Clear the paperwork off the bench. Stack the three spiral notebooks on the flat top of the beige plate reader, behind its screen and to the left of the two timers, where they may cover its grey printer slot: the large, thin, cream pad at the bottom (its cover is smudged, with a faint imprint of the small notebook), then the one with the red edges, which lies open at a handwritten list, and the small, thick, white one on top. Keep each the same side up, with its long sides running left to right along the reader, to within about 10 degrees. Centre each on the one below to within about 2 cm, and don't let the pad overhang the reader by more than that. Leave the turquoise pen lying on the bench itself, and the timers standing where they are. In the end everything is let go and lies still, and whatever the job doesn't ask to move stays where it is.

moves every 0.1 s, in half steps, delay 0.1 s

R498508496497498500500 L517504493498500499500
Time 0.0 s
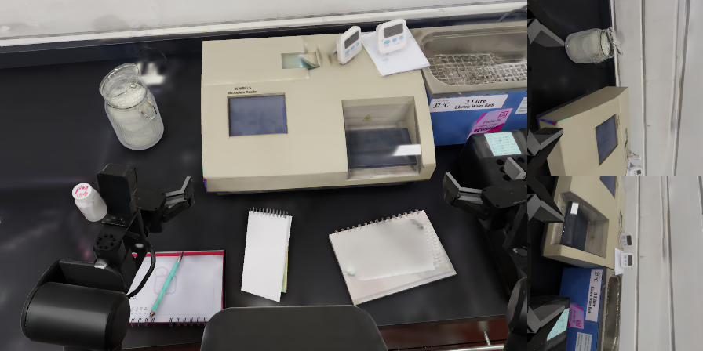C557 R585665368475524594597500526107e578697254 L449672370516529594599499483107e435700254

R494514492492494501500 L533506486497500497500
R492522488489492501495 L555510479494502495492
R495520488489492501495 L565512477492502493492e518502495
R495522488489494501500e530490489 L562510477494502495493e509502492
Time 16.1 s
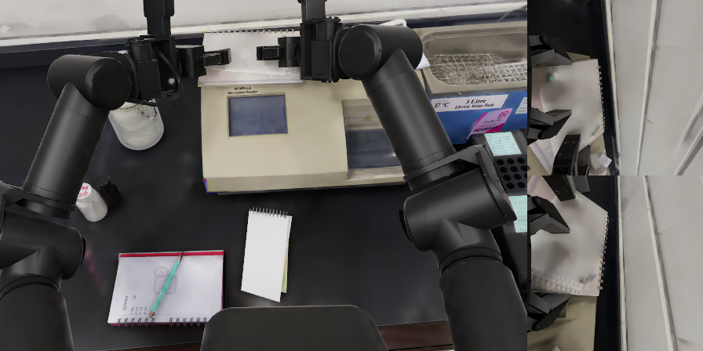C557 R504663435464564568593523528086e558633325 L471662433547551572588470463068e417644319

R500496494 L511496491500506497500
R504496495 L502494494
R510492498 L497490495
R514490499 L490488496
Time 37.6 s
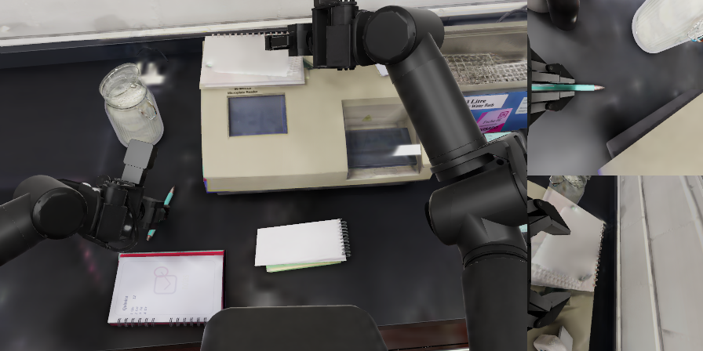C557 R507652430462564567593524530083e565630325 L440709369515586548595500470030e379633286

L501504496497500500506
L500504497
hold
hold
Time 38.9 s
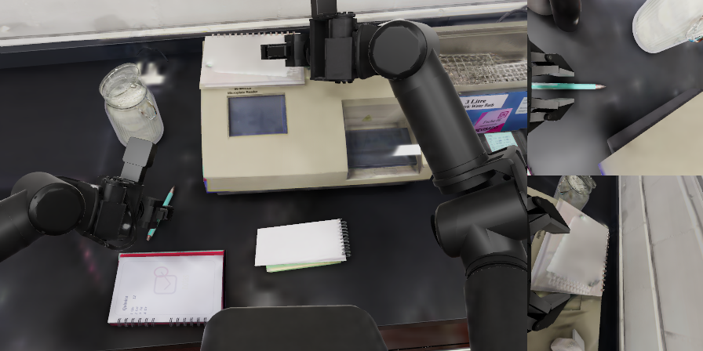C557 R505652420461562568592524531093e570640323 L440706368515587547595500470035e379632285

R480504435503496503491e529546482 L497464500504500498500
R481502430502496504492e531544479 L497462497
R481506430503496503500 L497462495503500497500
R478508431503496503500 L496468489504502495507
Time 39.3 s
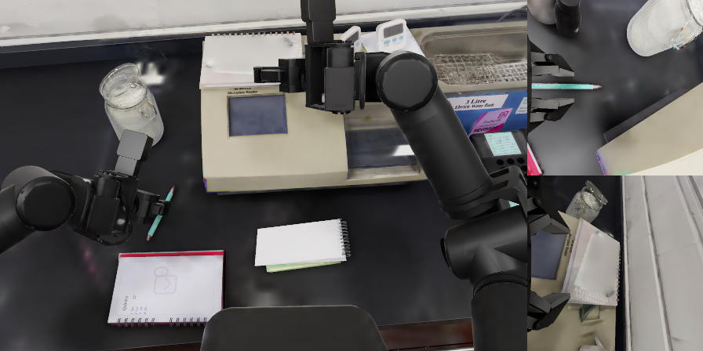C557 R501652407458560568591526534085e575650319 L440699367516586548595499470035e378630282

R480506432503496503500 L493474483507502492507
R480506432505496504500 L495478482507502492505
R480510432505496504500 L494484476508502491509
R478514431503496503500e518536473 L494488471509502489508
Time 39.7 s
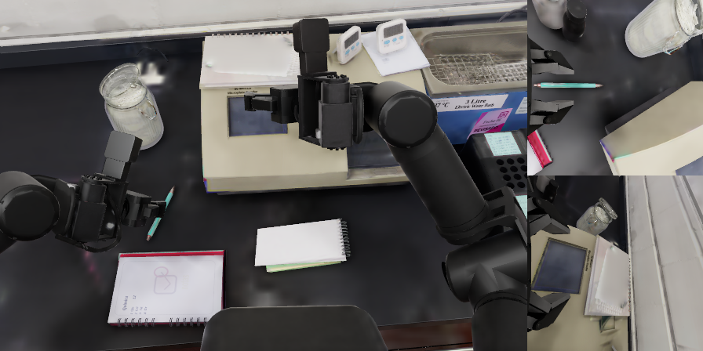C557 R497653393455557569589526537085e577659314 L439695363522583552595495468044e375629275

R478514433503496503500e518530476 L492494467508502491506
R477520432503494503500 L493498465508502491510
R475524431503494503500 L492498464509502489509
R476524434503496503500 L492500464506502490506
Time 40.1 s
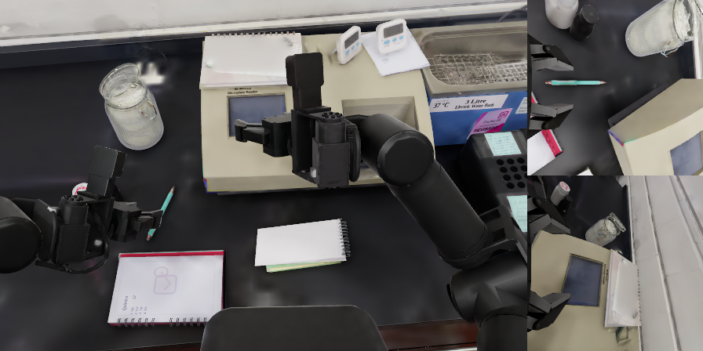C557 R492656380452554569587528540085e580667309 L438694357528577557593491466056e372628264

R474526435503496503500 L492500464506502490510
R474530435502496504500 L492498464509502489509
R474532435502496504500e509530468 L492500461508502488506
R474534435503494503500e509528468 L493502462506502490510
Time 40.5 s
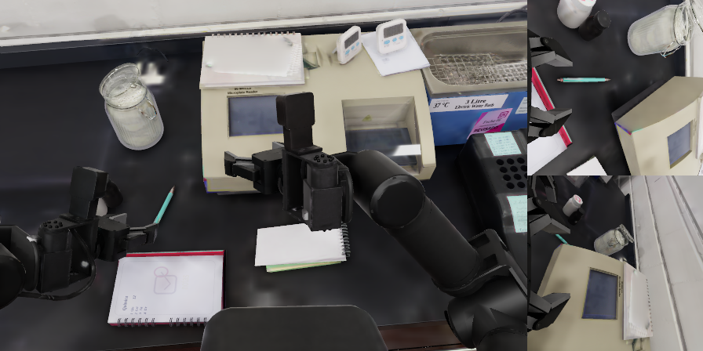C557 R488661367449551569586529542085e580674302 L436693350536571561592486463065e371627251

R473536434502494501500 L492500464506502490509
R471536435500494503500 L493500462508504488506
R471534435503494503504 L492500464509502489510
R471534433503494503500 L492502461506502490509e508476451
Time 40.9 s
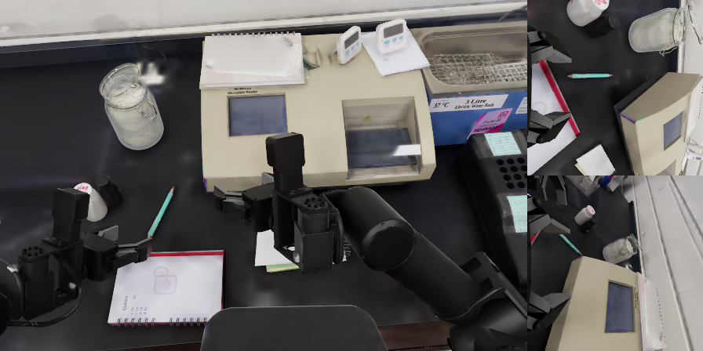C557 R483667355446549569584529546085e581680295 L435692343542564564590482460076e372625240

R471534433502494504500 L493502462506502490506e510474455
R471536433502494504500 L490506462506502490509
R471538433502496504500 L492508461508502488508
R471538435502494504500 L490508462508502488506
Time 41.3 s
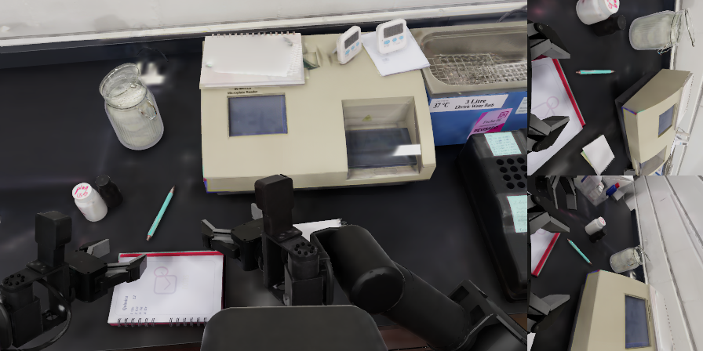C557 R478674343444545569583529548088e581687286 L433692337548556567587477456088e374622231

R473544437500494503500 L492510461506502490500
R476548442500494503500 L490512462506502490500
R475548444500494503500 L490512462506502490500
R481550455502496501500 L491514468505500491500
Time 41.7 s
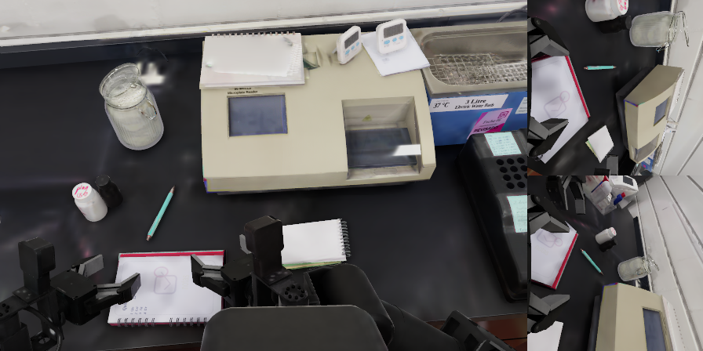C557 R473682332441542568580530551088e581691277 L432693329554548569584474452090e376620225

R483548464500496503500 L493514475504500493500
R487544473499496502500 L494512479504500493500
R490536478 L493508483502500494500
R493528483500498500500 L496508486
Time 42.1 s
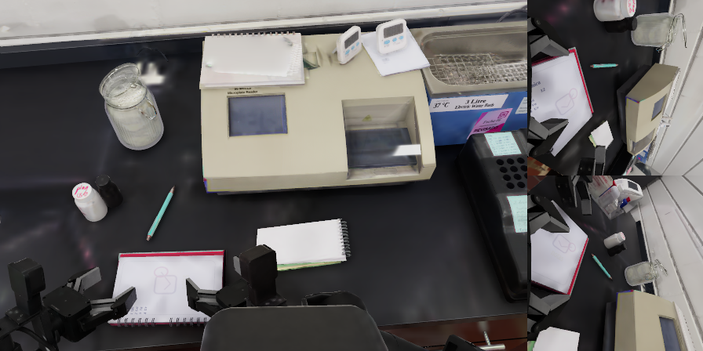C557 R470690327439541568579530553088e583692271 L431696325557543570582471451090e377620223

R496520489 L497504492501500498500
R495518490 L498502493
R494514492502498501500 L498502493501500498500
R495516490 L498502493503502497500
